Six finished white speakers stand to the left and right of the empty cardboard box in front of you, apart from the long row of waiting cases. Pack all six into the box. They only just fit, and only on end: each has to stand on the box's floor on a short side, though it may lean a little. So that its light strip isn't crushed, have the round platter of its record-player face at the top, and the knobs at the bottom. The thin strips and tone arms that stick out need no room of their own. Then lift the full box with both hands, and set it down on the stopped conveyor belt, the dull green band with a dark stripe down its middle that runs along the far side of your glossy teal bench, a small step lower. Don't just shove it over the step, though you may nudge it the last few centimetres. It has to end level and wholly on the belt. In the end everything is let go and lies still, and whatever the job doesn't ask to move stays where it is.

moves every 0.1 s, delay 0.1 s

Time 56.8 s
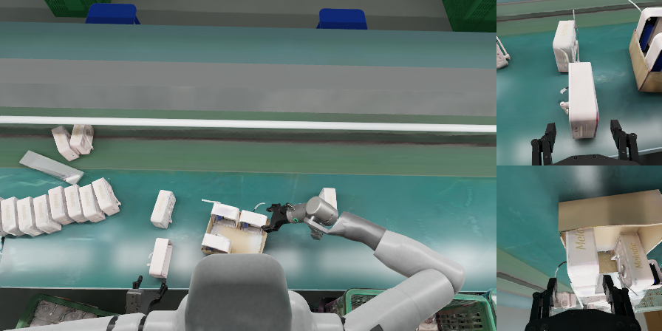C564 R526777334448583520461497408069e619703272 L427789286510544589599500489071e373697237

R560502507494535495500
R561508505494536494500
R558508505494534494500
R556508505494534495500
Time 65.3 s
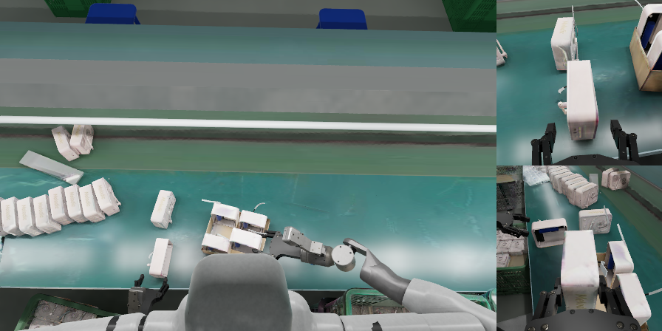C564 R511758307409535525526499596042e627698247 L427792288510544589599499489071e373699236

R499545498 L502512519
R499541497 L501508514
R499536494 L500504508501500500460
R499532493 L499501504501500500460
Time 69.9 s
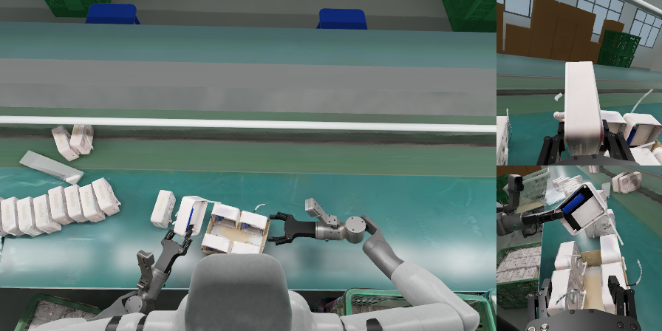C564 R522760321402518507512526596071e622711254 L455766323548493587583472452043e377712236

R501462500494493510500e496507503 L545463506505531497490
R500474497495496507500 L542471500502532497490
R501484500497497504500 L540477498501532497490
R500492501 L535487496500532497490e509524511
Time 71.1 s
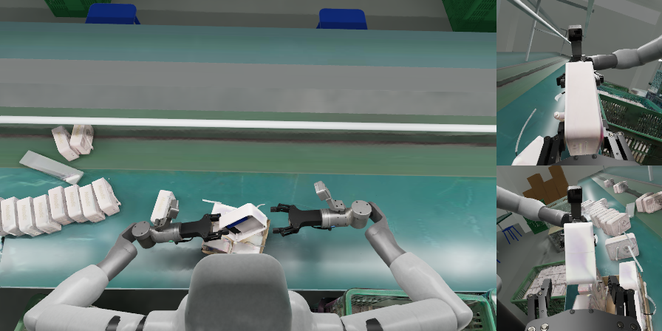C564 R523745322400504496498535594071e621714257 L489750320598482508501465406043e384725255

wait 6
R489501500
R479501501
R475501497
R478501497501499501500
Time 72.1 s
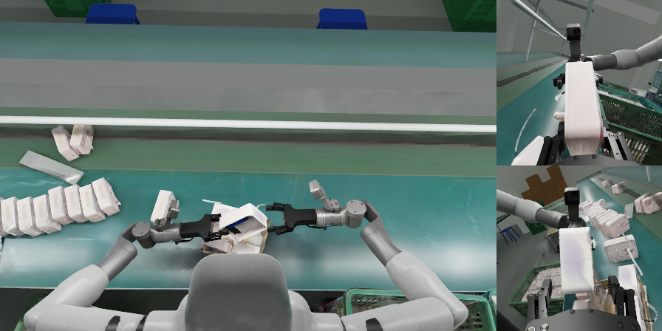C564 R517745323400504497499535594071e619716258 L489750320598482508501465407043e384725255

R487501497501499500460
R495500497501499500460
R499500498500500500460
R500501499500500500460
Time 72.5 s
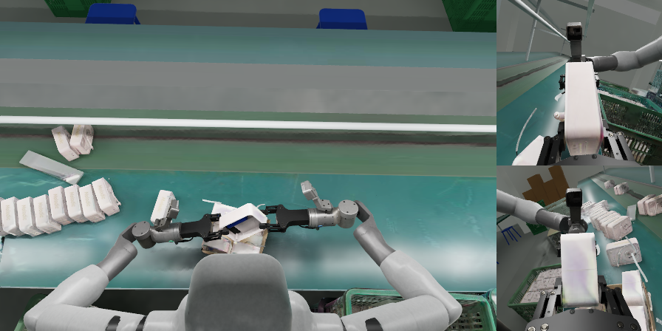C564 R514745322400504496498534594042e618718259 L489750320598483508501465406043e384725255

R500501499500500500460
R500501499500500500460
R500501499 L501500499500500500514
R500501499 L501500499500500500511
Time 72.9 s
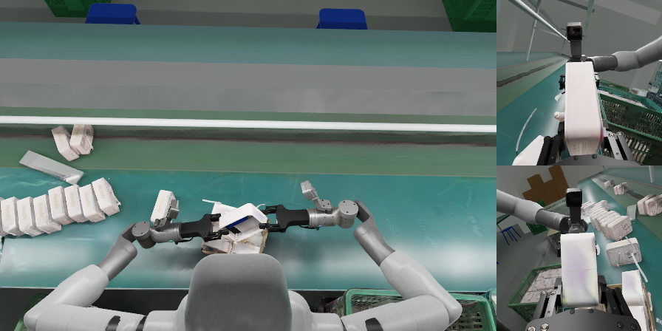C564 R514745322400504496498534594042e618718259 L489750320598483508501465406043e384725255

R500501499 L500500499500500500510
R500500499
L499502501
L499502501
L499502501
L489504500499499500519
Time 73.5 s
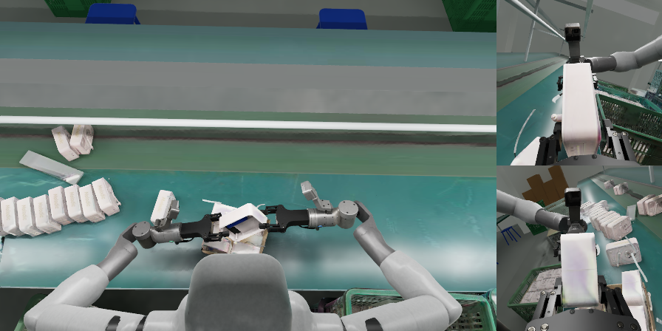C564 R514745322400504497498534594042e618718259 L489750319598482507501465406053e383725255

L479505499499499500519
R496499501499502496490 L464514501505492503513
R491497503497504492490 L454522503511485504500
R481491504495507485490 L453531503516477506500
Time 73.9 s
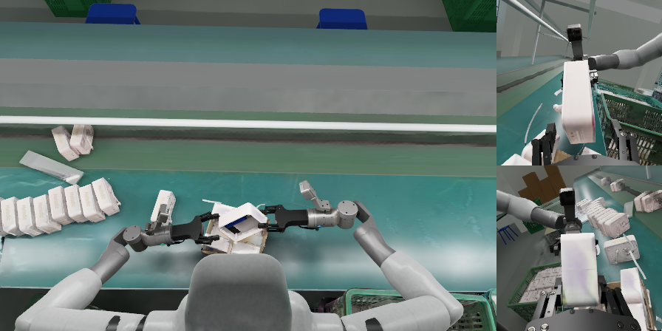C564 R513746323400508499502536593042e619717259 L479752319597482513507471405071e381722251

R474487506494510479490 L456534504520472508500
R469484501496508477490 L457535504519469508500
R467484498498505478490 L456534506518467507500
R463486494503501478490 L457528510509467506500e513516461
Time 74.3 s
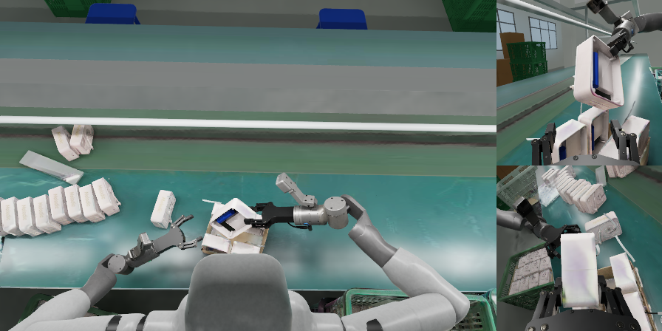C564 R501744325410543510530541586042e617714265 L460766323584481551553506415071e380719240

R460488492507497477490 L457523515502466504500e518517453
R468497495510493477490 L456517517491467505500
R477505500513490476490 L459515516481470504500
R489513506513491478490 L464514509476477506500
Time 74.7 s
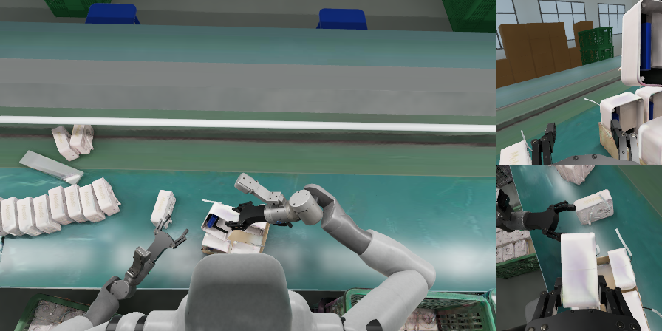C564 R491745324431572511535519592042e607716282 L442775331553495585585504447071e381718228

R493513507512490482490 L467517504473482508500
R499512508509493486490 L470518501471486509500e479451515
R500507507507496491490e493472519 L474518499471487508500e482451527
R500503503503499496490 L478514498476490507500
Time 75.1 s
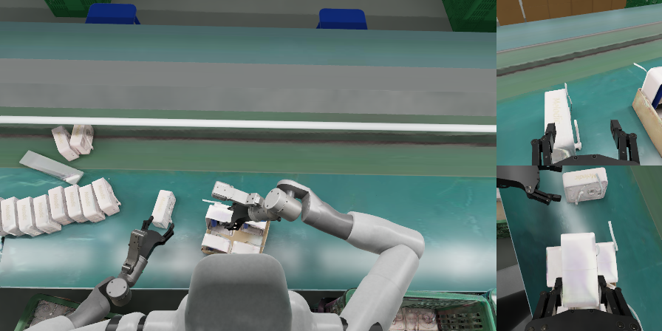C564 R489750325445582514528502596042e601708294 L428783332527537589596498471071e374701233

R500500502 L484512499480493506500
R499499501e501484505 L490509499487496505500e497484514
R499499501e503479506 L496505499492499503500e501502490
R502499505 L494502500496497501500
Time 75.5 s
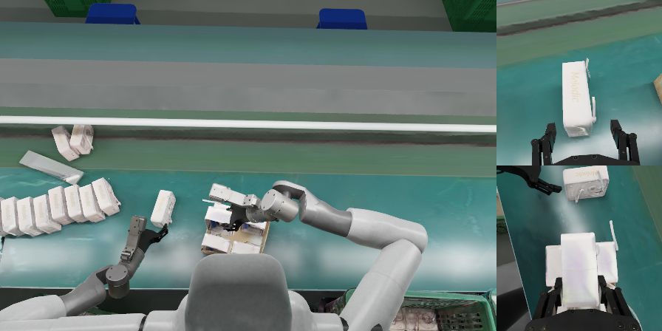C564 R489750325446583514527501596042e601703296 L423787332518557580598499478071e372690242

R501499503 L497499502
R500499502
R500499502
R500499502
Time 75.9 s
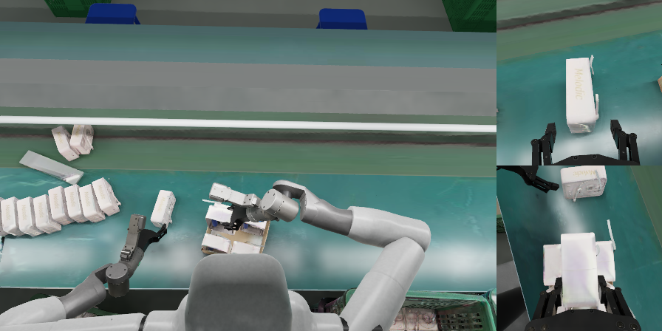C564 R489750326446583515528501596042e602701297 L423787332517557580598499479071e372691241

R500499502
R500499502
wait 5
R500509499 L500503502
R500518498500499499490 L501505503
R501535497e500500500 L502508505
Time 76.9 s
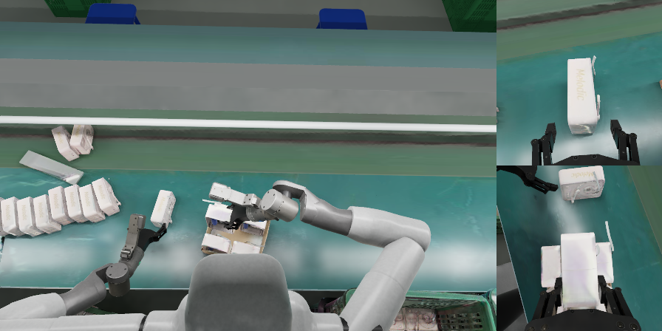C564 R489753326446583515527500596042e602701297 L422787334516556581598499481071e372689249

R500544498e499503500 L503512504
R502546498 L503517508
R500542497 L504520513e513504549
R496537497 L505518512e513505540
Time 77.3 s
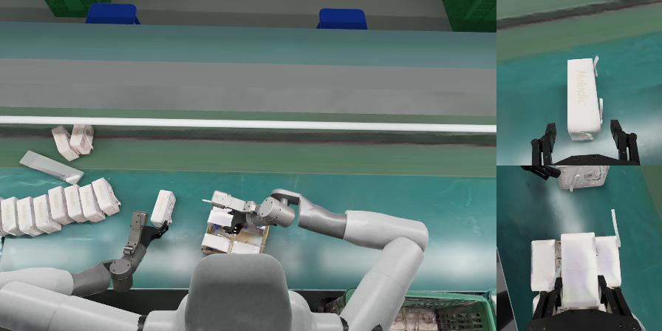C564 R489769327447583516527499596042e601703296 L423793338516557580598499481071e375685267

R493533497 L504514509
R494526498 L501507505500501500460
R496521498 L500502502500501500460
R498517498 L499500500500500500460
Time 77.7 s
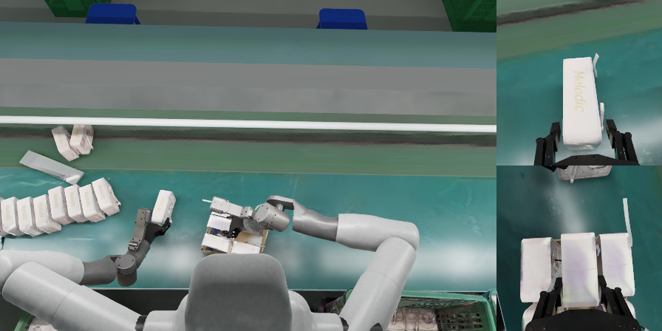C564 R487780327447583515527500596042e598707297 L425797340517557580598499479042e378687275

R498515497 L499500500500500500460
R499512497 L499500500500500500460e502499505
R499510497 L499500500500500500460e502498505
R499506497
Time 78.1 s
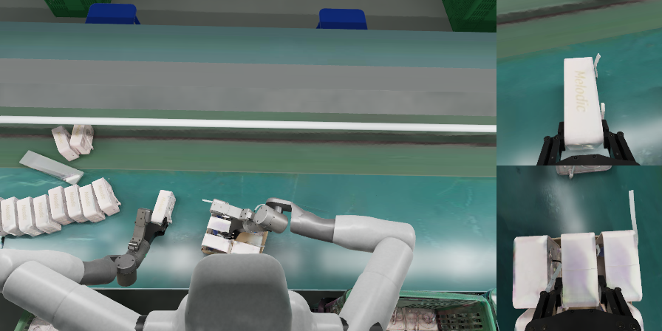C564 R487785327447583515527500596042e597709297 L424797340517557580598499479042e379687276

R499503498
R499501498
R499501498
R499501498
R499501498
R499501498
R499501498
R499501498500500500514 L501489499501501499490
R499501498500500500507 L502479498
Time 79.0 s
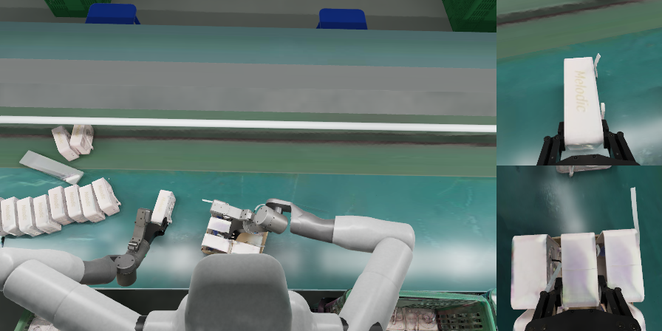C564 R487785327447583515527500596043e597709297 L424796340518557580598499478042e377685273

R502493498500500500506 L508468495504505494490
R505483498 L514461492507509489490
R516468500499499506523 L516460486509512485490
R525458500497498511523 L522457484511516481490e499482488
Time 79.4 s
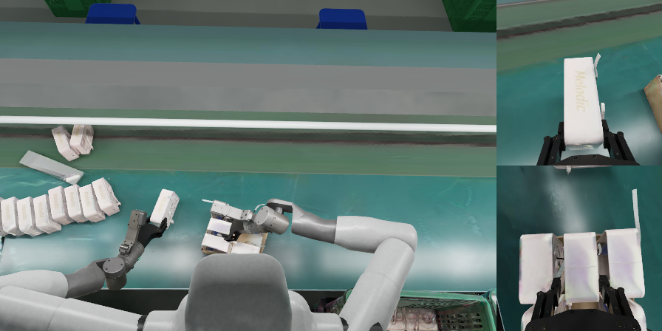C564 R488779324443581512525503597057e602706293 L429783335536548580593488466042e373681260

R536460504496498517515 L529456480515520480490
R538463503495497523500 L534460475516523482490
R545468503493497525500e538490451 L539469474515520486490
R547468503491497526500e527495457 L540474478515516489490
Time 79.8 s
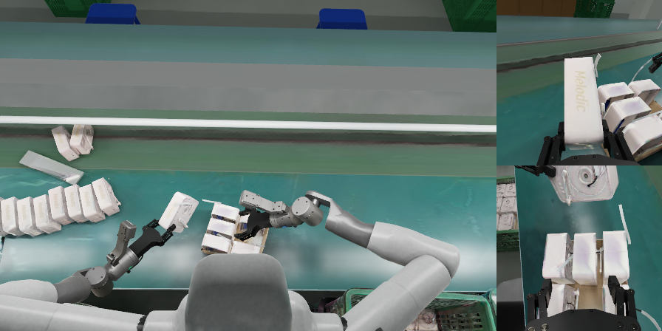C564 R500764323422563504517515597072e615699281 L442767326566521572575476438042e373681254

R546471504491497525500 L542478483513514491490
R543473504493497523500 L540482489511513492490
R534478504494498518500 L545482496507517492490
R527483504495499514500 L550482500504522491490
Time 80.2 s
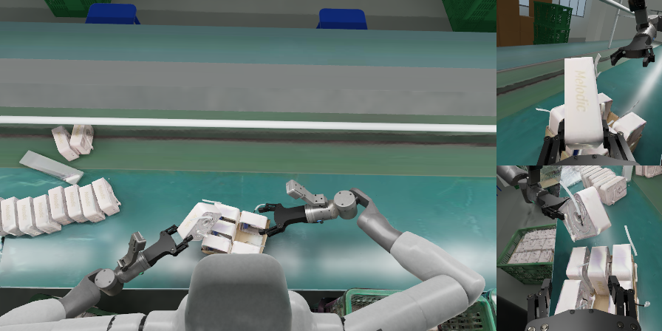C564 R516750323405531492501529596072e622698269 L459760317583502556555478419042e373698240

R518488503497500510500 L550483506501524492490
R513494502498500506500 L548486510498524493490
R506497501 L542488511497522494490
R502500502 L536489510497519494490e526546529
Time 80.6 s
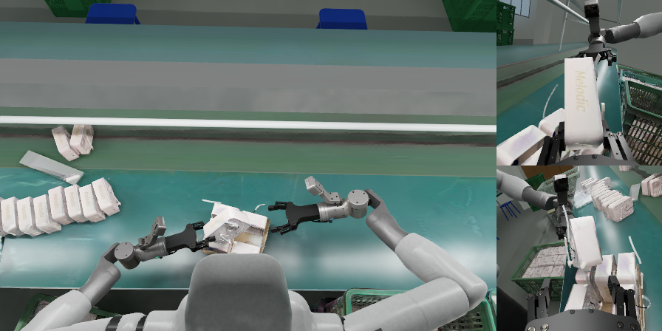C564 R522746323402518489496532595072e623698268 L481756317598494520517469406042e381721240

L525493508498513496490e520530522
L516494506500507497490
L507497503500504499490
L503498501
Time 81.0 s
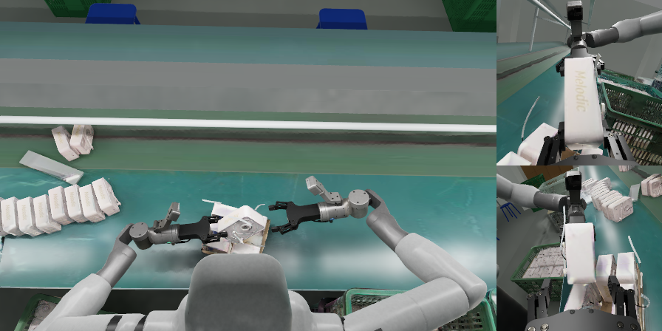C564 R522746323402518489496532595072e622699268 L488754319599490508504467406042e387731247

hold
hold
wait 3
R495501500
R489502499
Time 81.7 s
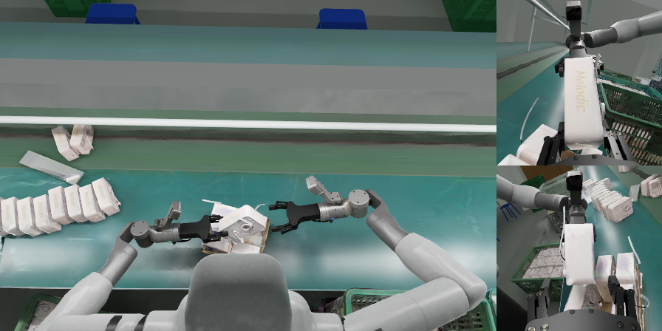C564 R522746323402518490496532595072e622699269 L488754319599490507503467406042e388732248

R481504497
R476505496
R481504495
R487503495
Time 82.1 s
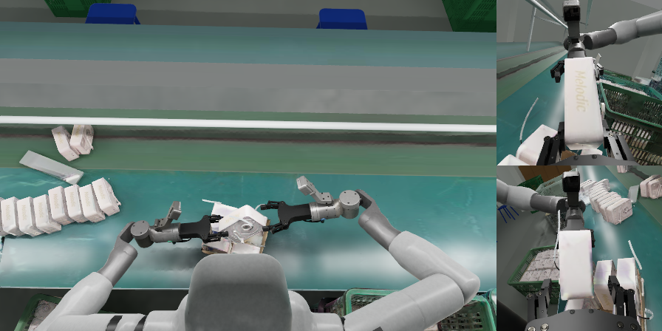C564 R514747323402517490496532595072e621701271 L488754319599490507503467406042e388732248

R494502497500500499460
R497501497500500499460 Le497496502
R500501498500500499460 Le497496502
R501501499500500499460
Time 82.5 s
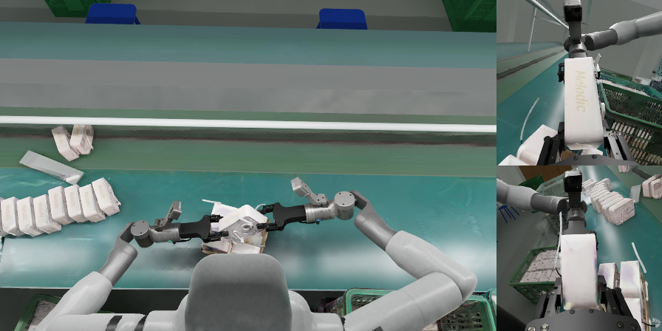C564 R512747323402518490496533594042e620701271 L488754320599490507503467406042e387731249

R501502500500500499460
R501501500500500500460
L500500500500500500514
L500500500500500500511
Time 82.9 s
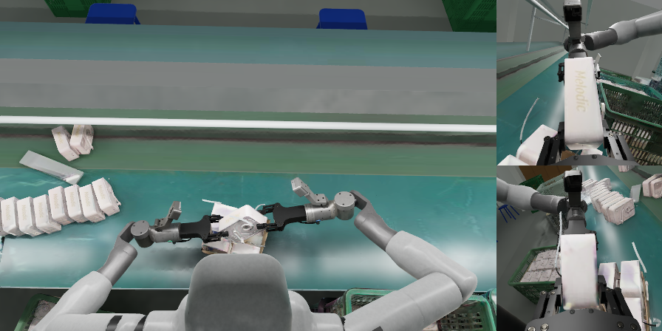C564 R512747322402518490496533594042e620701271 L488754319599490507503467406043e387731249

L500500500500500500510
hold
hold
hold
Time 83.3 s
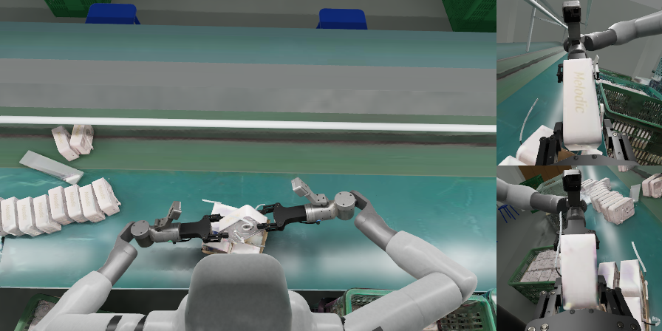C564 R512748323402518490497533594042e620701271 L488754319599490507503467406052e387731249

hold
L489502499500499500520
L479503498500499500520
R498501501501500495490 L468513502491493499481
R495501501502501491490 L462520507482486497470
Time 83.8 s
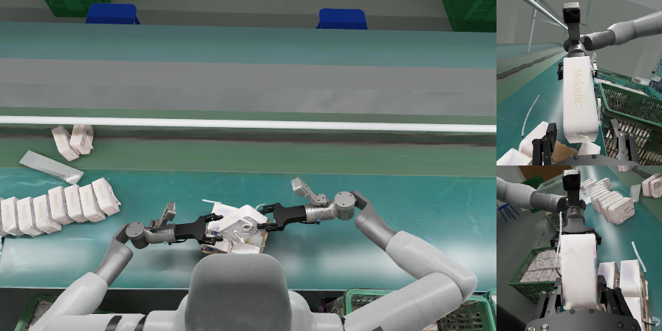C564 R512749322403521490498533594042e621700271 L481755320599488511506463407061e385728246

R490497503504502484490 L468530510473480496478
R486497504505503477490 L476534512468477494495
R488491501507506474490 L481536509467477494500
R493489497509509473490 L481536508467477495500
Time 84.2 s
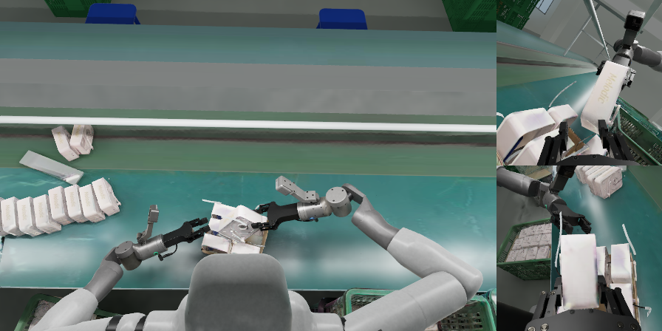C564 R508750324414550498514528595042e621696272 L470767326588494546528427437040e382724237

R499493492510507473490e500493502 L482537506466478496500e500493476
R502497490510503473490e494499513 L483538504465478496500e502494477
R502501490508500477490 L485538503465478495500
R502501491506498480490 L488539501466478495500
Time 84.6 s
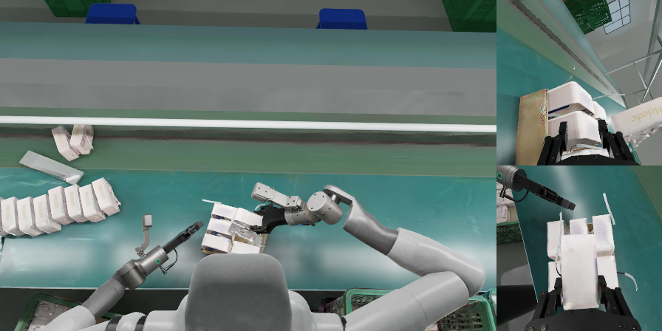C564 R510750321440579511529508595042e620693275 L462783330568521570536407493040e383722230

R501501496504498486490 L493538501468479494500
R499499498503498492490 L496535501471479493500
R500499499502499497490 L498527502477482494500e518521488
R498498500e500486503 L499520503482485495500e518520491
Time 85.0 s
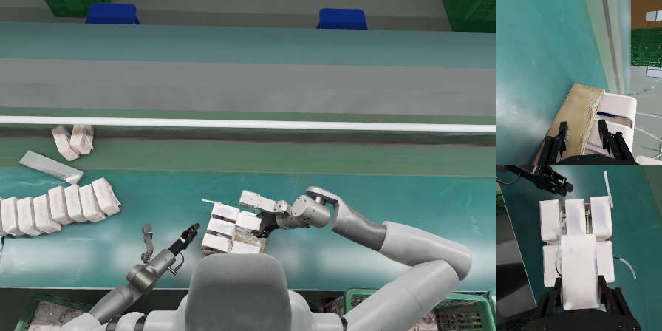C564 R511751319452587513528501596042e617692281 L459799330549549572524413543040e386726226

R499499501e500483503 L498512504488489496500
R502499503 L499507504493494497500
R502499502 L499502503498497499500
R501499502 L499501502
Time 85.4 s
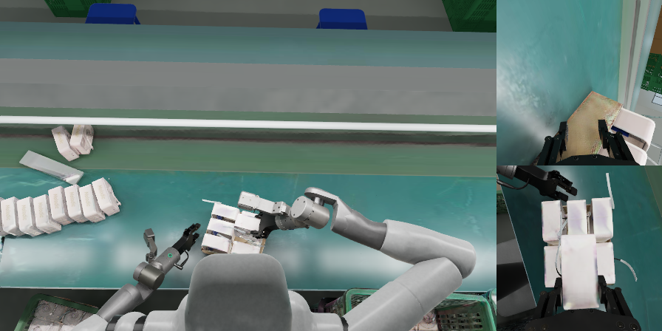C564 R511751319452587513527501596042e617689282 L459803331544556571515418555040e390730224

hold
hold
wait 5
R499509500
R499517501
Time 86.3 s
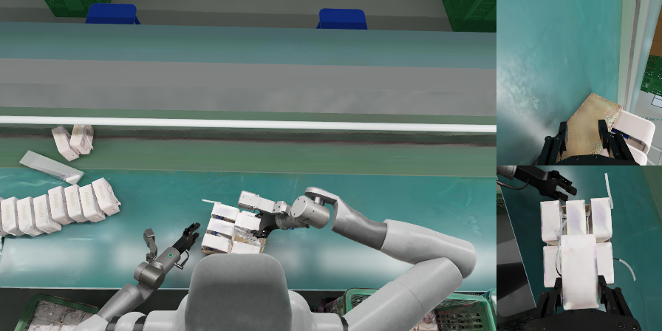C564 R511752320452586514528500596042e617690282 L459803331543556571515418555040e391731224

R499533498
R499543497
R500546494
R500543495
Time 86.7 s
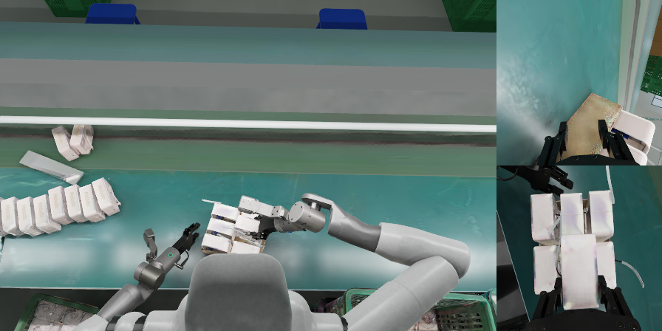C564 R511766321452586515528499596042e616694283 L459803331543556571515418555040e391731224

R500537496
R500533496
R500525496
R500520496
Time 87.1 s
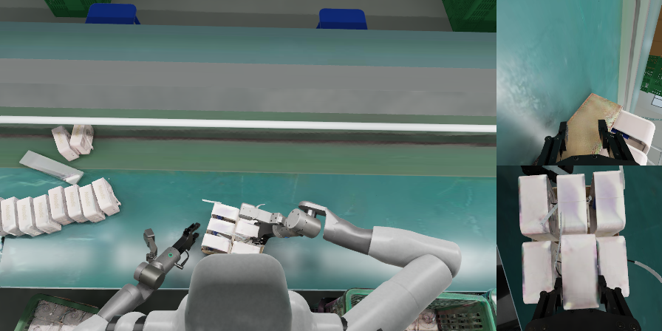C564 R511778321452586514528500596042e615698283 L459803331543556571515418555040e391731224

R499515497
R499514497
R501515496
R503518494
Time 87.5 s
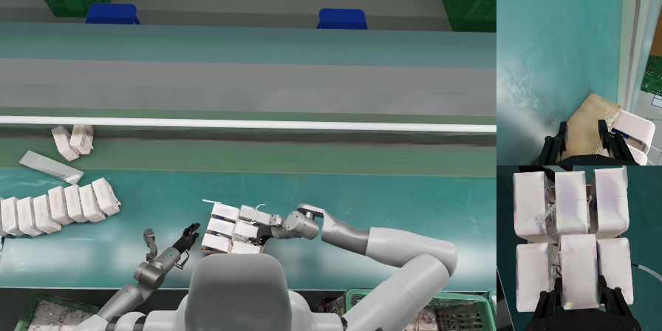C564 R510780321450585515528499596042e614699284 L459803331543556571515418555040e391731224

R500500500500500500490
R500500500
R500504498
R500501497
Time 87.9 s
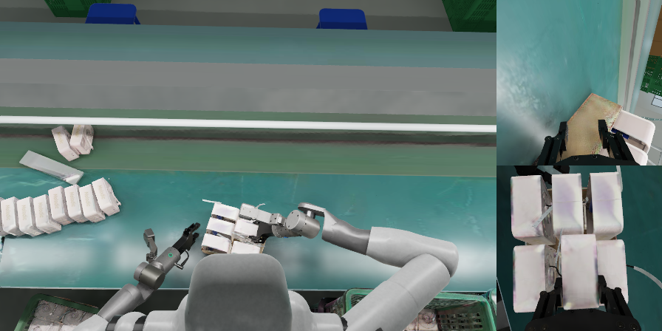C564 R510781322451586516528498596042e614699284 L459803331543556571515418555040e391731224

R498497498
R498499498
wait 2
R499499497
R499499494
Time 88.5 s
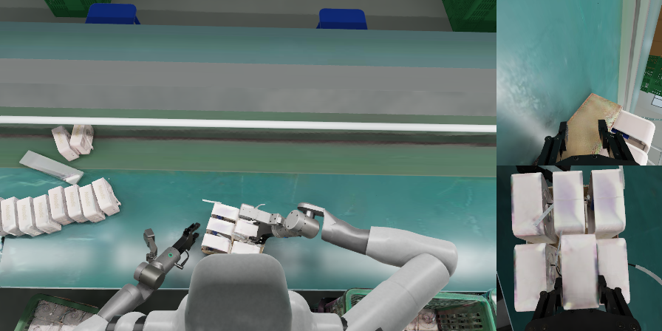C564 R510780322451586516528498596042e614699284 L459803331543556571515418555040e391731224

R500500494
R501501494498500499490
R501501493
R499499495
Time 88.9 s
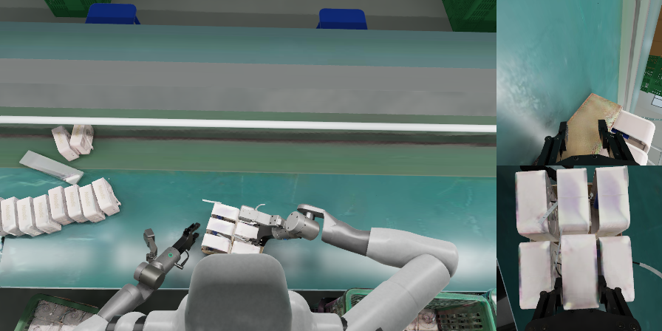C564 R510780320451586515528499596042e614699283 L459803331543556571515418555040e391731224

R498500496
R500502498
R499504498
R499506498
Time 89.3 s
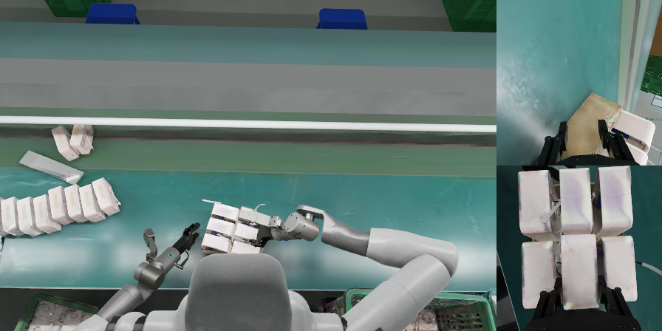C564 R510780320451586515528499596042e614699283 L459803331543556571515418555040e391731224

R500506499
R500506499
R499506499
R499507498
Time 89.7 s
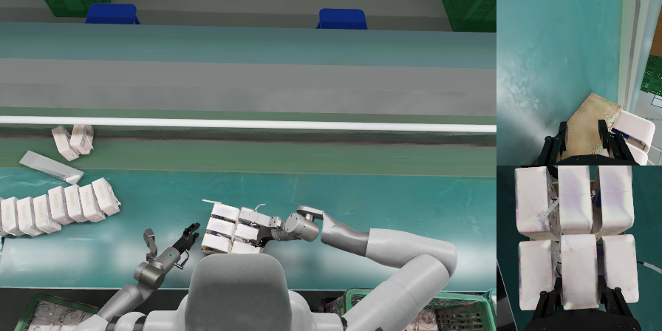C564 R510782320451586515528499596042e614700283 L459803331543556571515418555040e391731224

R499506498
R499507498
R499505498
R499503498
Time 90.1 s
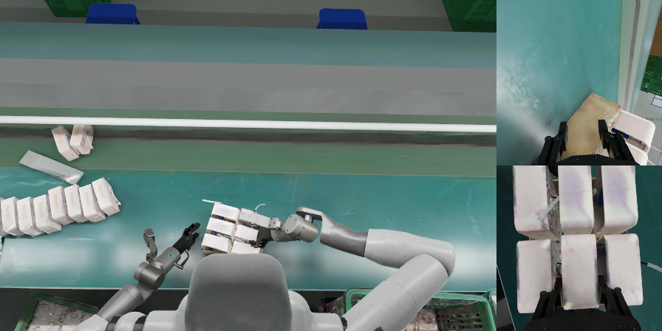C564 R510784319451586515528499596042e614701284 L459803331543556571515418555040e391731224

hold
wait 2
R499501499499499500514
R500500500499499500506
hold
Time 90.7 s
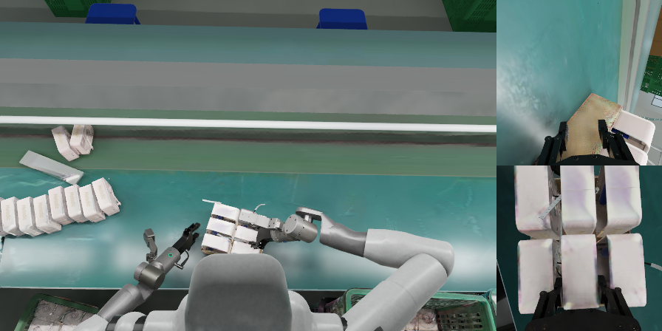C564 R510785319451586513527500596049e613701284 L459803331543556571515418555040e391731224

hold
hold
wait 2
R503490499
R506480498
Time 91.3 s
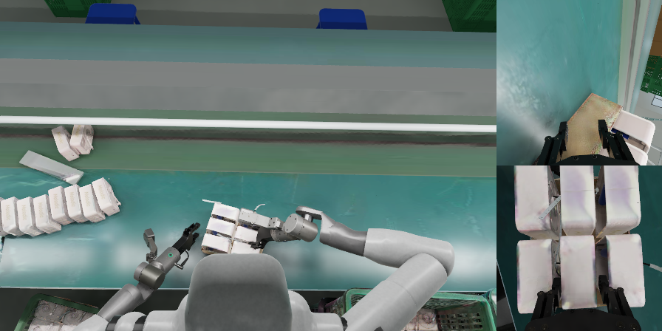C564 R510784319451586513527500596048e614700283 L459803331543556571515418555040e391731224

R508474503500511508492
R510474507499521516492
R514485506497529521495
R512493507496533524500
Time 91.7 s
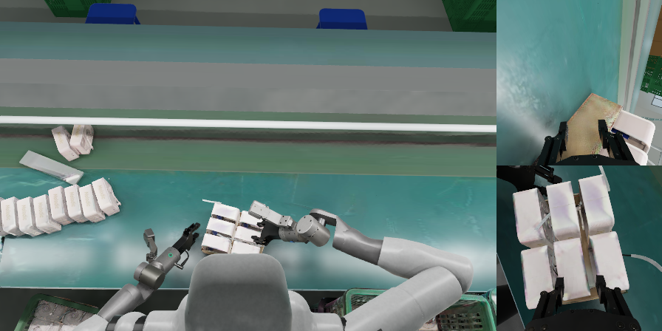C564 R513773322440575528550508586041e621698272 L459803331543556571515418555040e391731224

R512502503495531524500
R512506502496529522500
R512510498496526521500e504511477
R511511496497524522500e501516482
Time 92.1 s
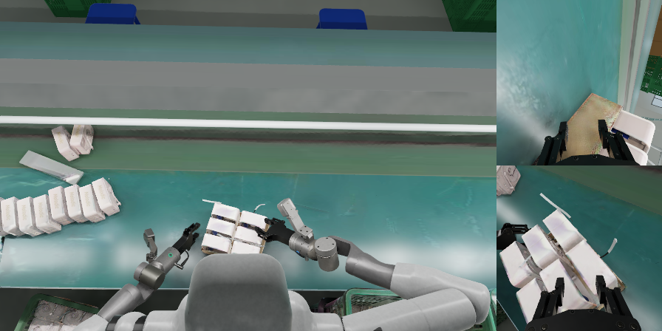C564 R517772326434553554574532559041e625700260 L459803331543556571515418555040e391731224

R514515496497523522500
R513517494497522521500
R512518493498522522500
R511519492499522523500
